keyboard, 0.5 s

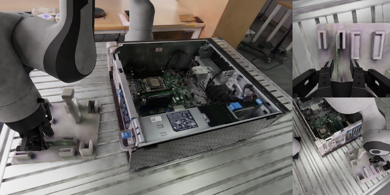R -233 428 198, 0 100 1, -11 -1 99, 34. Camera 466, 9 74 66, 99 -12 0

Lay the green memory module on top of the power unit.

> x1
